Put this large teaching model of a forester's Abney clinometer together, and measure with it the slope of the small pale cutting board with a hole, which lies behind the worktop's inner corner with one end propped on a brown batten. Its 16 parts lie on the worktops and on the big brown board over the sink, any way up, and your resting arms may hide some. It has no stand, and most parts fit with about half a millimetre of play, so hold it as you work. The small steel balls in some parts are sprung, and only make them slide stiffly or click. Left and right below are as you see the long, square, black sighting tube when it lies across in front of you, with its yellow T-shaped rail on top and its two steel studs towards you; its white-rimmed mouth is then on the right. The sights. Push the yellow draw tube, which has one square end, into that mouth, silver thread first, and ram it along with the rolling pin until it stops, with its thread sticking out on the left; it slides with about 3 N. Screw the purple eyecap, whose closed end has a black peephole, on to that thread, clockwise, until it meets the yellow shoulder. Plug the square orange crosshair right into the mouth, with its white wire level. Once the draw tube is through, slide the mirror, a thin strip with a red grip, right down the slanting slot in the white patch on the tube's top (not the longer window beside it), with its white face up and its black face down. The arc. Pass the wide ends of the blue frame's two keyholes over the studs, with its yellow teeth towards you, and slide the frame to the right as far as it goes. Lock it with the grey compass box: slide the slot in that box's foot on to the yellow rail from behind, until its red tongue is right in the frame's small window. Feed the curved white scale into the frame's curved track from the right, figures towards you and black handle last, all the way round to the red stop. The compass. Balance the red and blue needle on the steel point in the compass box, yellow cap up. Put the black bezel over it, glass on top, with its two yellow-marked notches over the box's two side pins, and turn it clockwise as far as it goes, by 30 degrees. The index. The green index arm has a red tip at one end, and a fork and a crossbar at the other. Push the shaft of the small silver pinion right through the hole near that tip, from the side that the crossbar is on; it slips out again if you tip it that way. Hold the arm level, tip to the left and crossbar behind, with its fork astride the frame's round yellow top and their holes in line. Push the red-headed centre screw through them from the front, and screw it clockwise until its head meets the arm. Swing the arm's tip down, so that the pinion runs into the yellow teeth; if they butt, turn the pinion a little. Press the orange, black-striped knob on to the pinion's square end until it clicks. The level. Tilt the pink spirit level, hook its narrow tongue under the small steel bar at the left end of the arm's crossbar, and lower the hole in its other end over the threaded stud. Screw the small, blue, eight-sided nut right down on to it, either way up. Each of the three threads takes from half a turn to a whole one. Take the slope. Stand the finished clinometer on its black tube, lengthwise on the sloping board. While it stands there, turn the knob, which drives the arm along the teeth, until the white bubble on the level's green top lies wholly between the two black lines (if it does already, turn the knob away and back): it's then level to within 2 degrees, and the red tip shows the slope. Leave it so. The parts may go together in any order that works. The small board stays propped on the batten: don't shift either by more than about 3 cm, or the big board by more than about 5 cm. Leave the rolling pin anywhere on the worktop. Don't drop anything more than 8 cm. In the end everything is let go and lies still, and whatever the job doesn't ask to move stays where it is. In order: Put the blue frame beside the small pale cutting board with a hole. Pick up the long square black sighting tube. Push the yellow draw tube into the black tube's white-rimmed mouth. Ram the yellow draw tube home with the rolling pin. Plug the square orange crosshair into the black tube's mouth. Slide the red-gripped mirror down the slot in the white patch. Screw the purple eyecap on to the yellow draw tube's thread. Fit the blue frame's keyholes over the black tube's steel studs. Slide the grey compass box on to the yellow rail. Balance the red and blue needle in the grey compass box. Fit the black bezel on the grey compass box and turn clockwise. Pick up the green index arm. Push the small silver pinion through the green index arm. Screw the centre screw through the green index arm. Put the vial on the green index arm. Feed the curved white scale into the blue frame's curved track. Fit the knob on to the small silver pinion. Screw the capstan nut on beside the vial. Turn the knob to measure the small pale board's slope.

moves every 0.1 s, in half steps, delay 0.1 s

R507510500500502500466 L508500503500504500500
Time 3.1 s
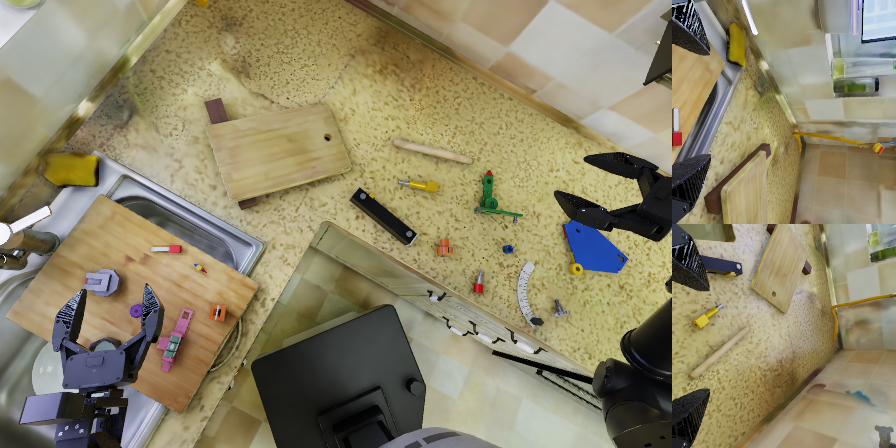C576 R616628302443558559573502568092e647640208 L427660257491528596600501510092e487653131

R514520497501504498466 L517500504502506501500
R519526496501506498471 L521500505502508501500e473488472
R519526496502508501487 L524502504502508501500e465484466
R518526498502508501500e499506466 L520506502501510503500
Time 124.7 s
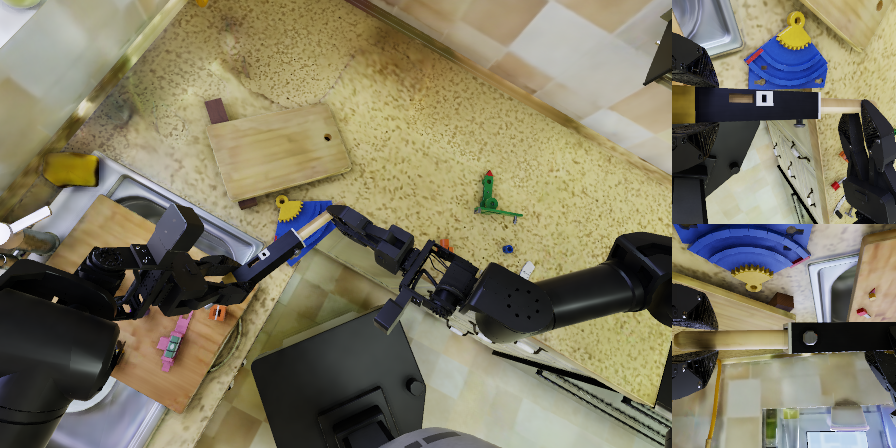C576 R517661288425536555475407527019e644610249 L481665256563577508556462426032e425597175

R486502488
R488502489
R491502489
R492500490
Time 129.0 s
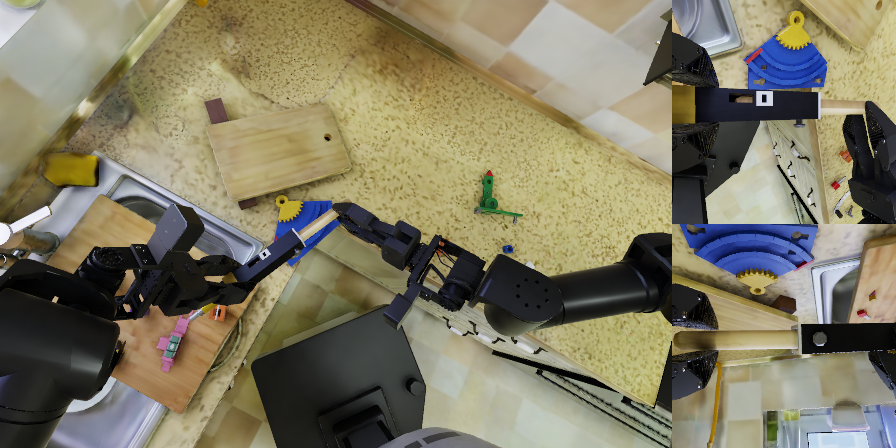C576 R522661291424537553474408528019e649606246 L481665256563577508556462426032e425597175

R531496533
R532496532
R528496529
R528496529502504501490
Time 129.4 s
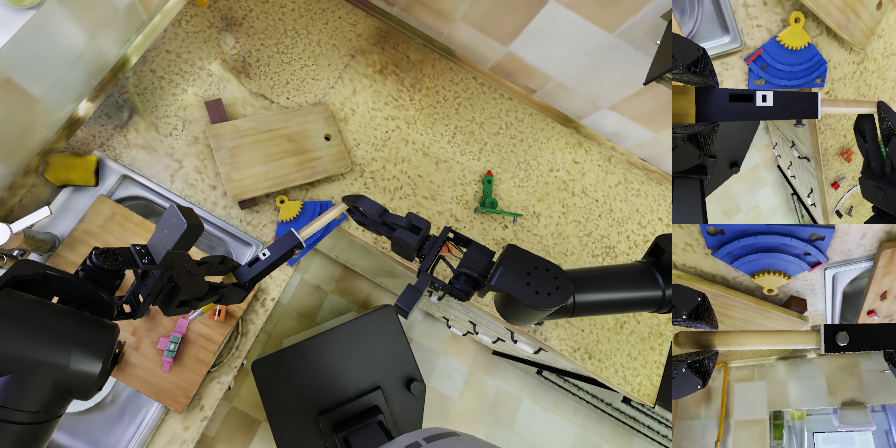C576 R526661294424537553474408528019e652603245 L481665256563577508556462426032e425597175

R528494529
R532494534
R531494533
R531494533
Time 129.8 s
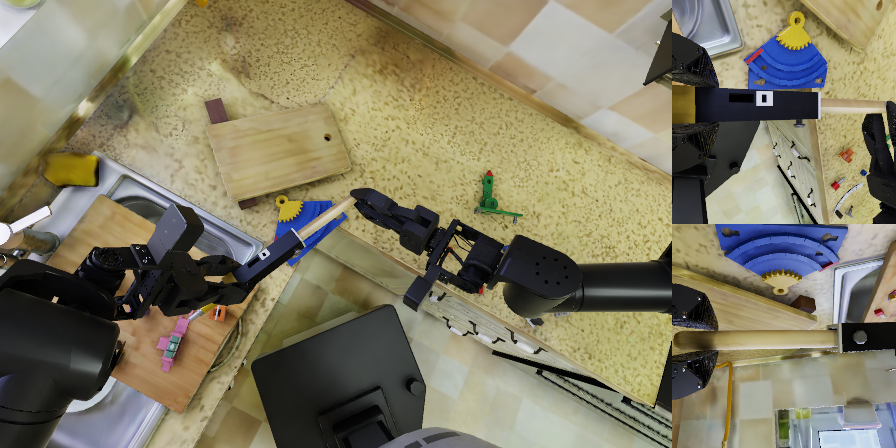C576 R530661298424537553475407529019e655601243 L481665256563577508556462426032e425597175

R528494529
R527494528
R525496527
R525496527
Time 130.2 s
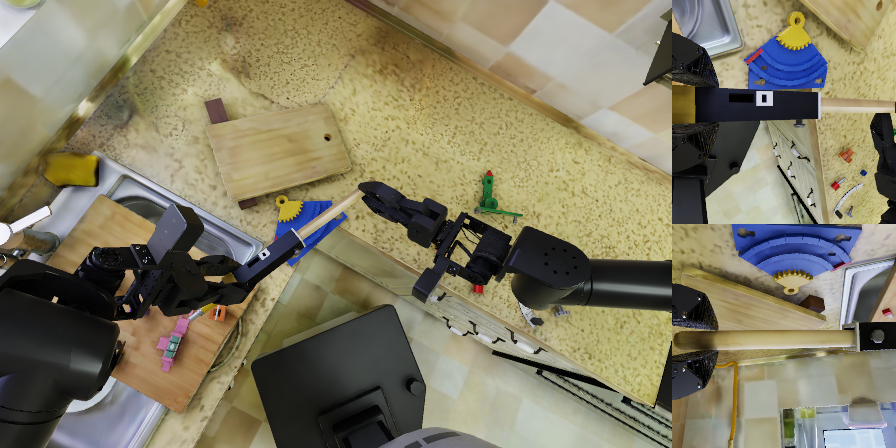C576 R533660301424537554475407529019e657599242 L481665256563577509556462426032e425597175

R523494526
R522494525
R520496524
R520496521
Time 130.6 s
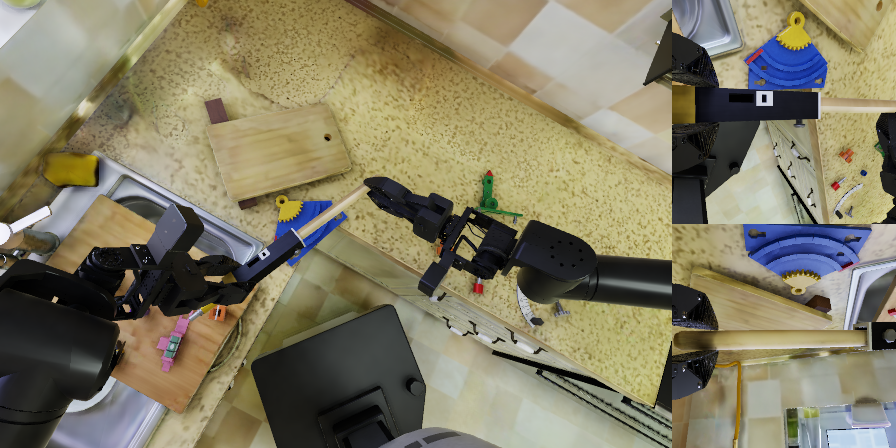C576 R536660303424537554475407529019e658598241 L481665256563577509556462426032e425597175

R520494521
R518494520
R516496519
R515496517
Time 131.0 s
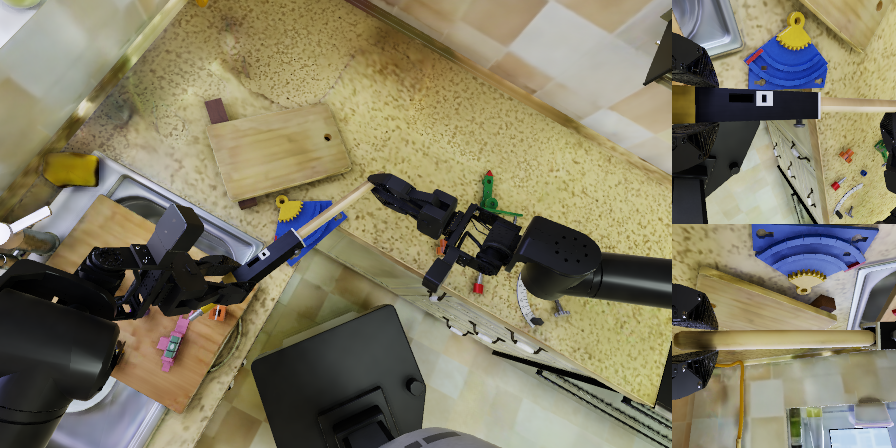C576 R538660305424537554475407529019e659597240 L481665256563577509556462426032e425597175

R513496516
R513496516
R515496517
R516496516
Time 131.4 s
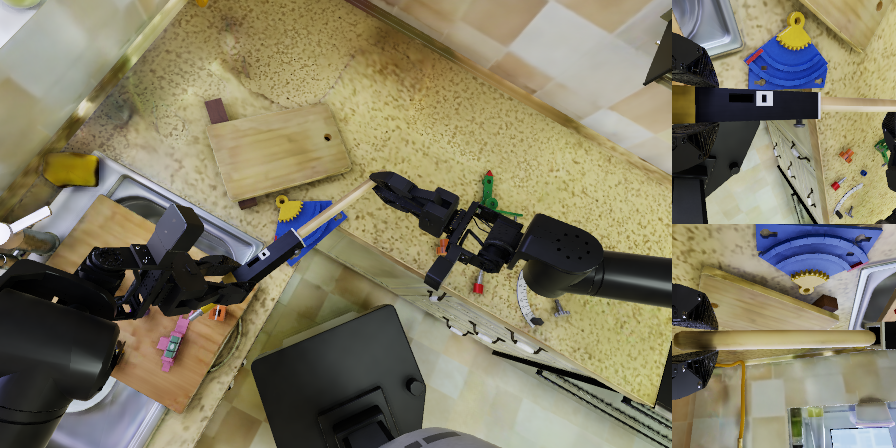C576 R539660306424537554475407529019e659597240 L481665256563577509556462426032e425597175

R515494517
R513496516
R515496517
R516496516
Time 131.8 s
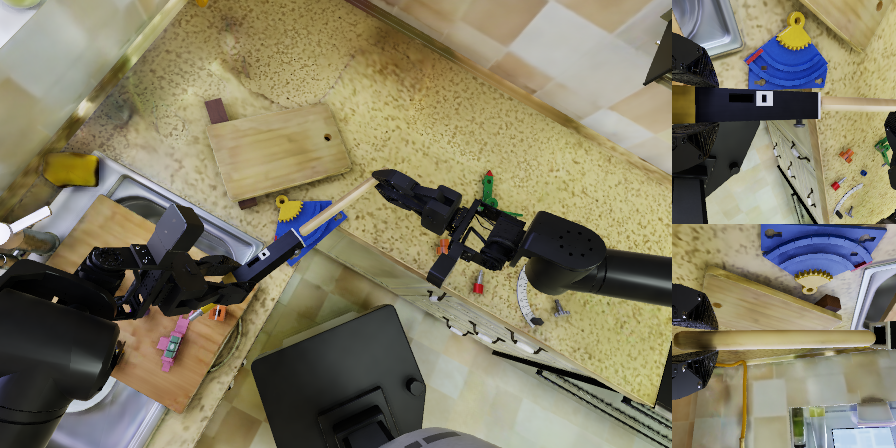C576 R540660307424537554475407529019e660596239 L481665256563577509556462426032e425597175

R516494516
R515494517
R511496515
R511496512
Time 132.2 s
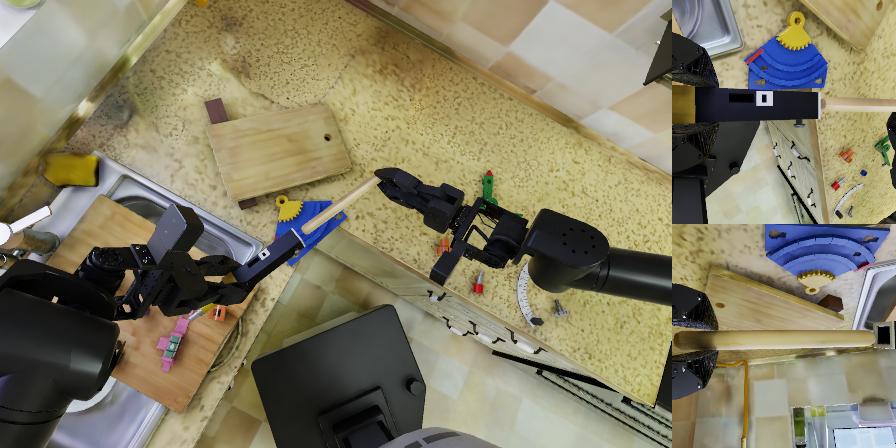C576 R541660308424537554475407529019e660596239 L481665256563577509556462426032e425597175

R508496510
R508496510
R508496510
R508496510
R507498507
R505498506
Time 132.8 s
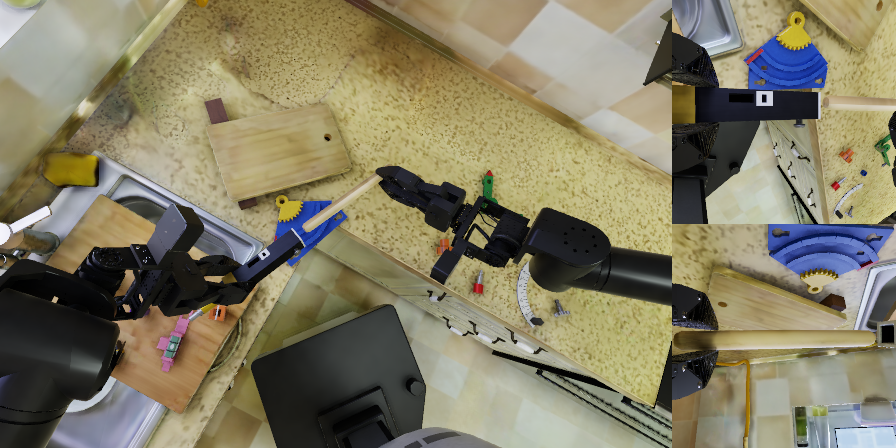C576 R542660309425537554475407528019e660595239 L481665256563577509556462426032e425597175

R502500504
hold
hold
hold
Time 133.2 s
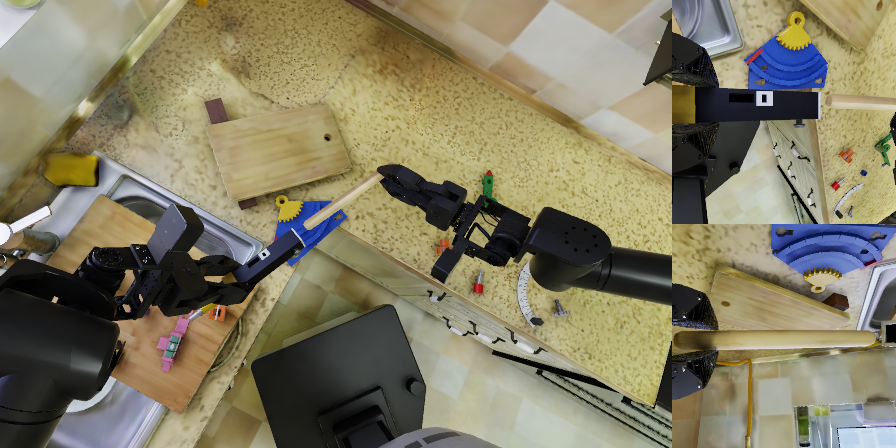C576 R543659309425537555475407528019e661595239 L481665256563577508556462426032e425597175

hold
R508506506496502499490
R517512514491504496490
R521512519487504494490
R519508518490504493490
R519508518492504494490
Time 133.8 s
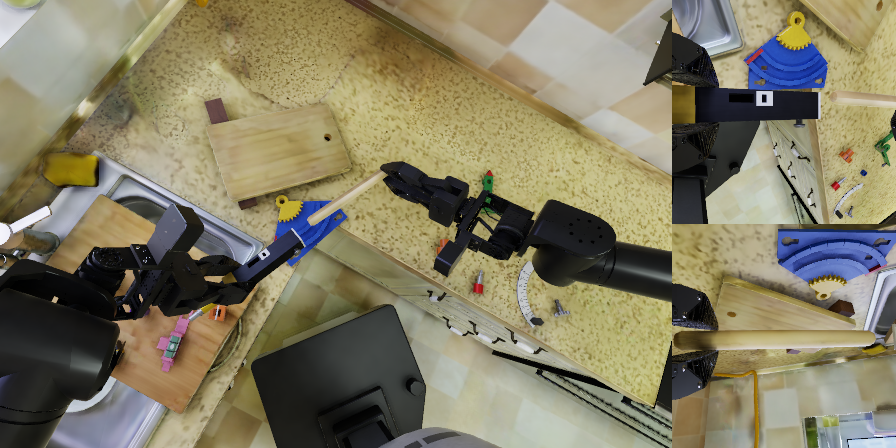C576 R545662312427543554473410535019e661594239 L481665256563577508556462426032e425597175

R522510518489504495490
R524510519487506494490
R522510520490506493490
R521510519490504493490
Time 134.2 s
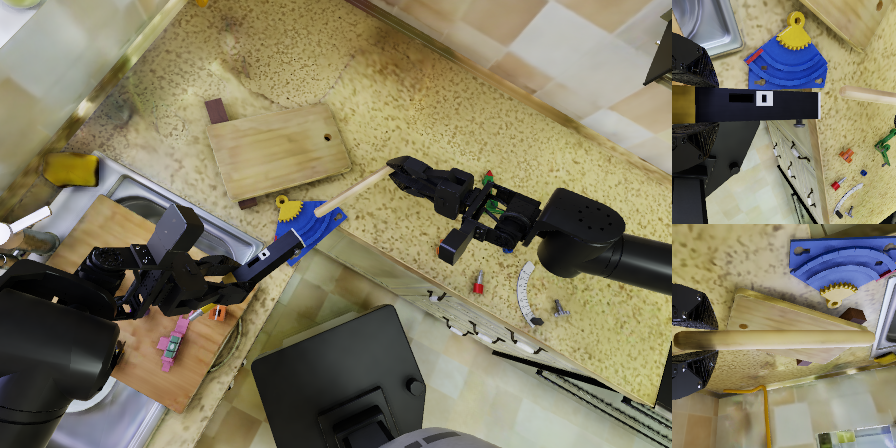C576 R550665315432551553471415544019e661593239 L481665256563577508556462426032e425597175

R517508514491502496490
R515506513492504497490
R519510515489504495490
R522510518487504494490
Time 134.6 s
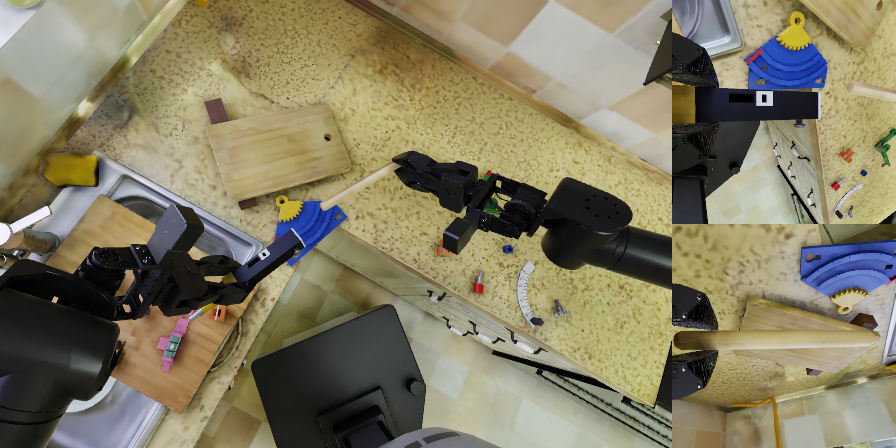C576 R554667318435556551469419550019e661593239 L481665256563577508556462426032e425597175

R521506519489504495490
R520510516489504495490
R514508512492504494490
R514506512491504496490
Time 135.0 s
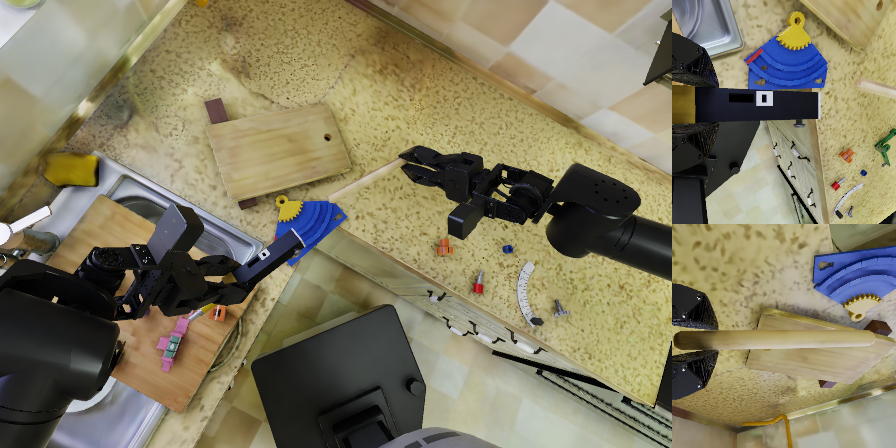C576 R559669321440564548467426558019e660592240 L481665256563577508556462426032e425597175

R516508511491504496490
R525508517489504495490
R523510516487504494490
R522508518489504495490
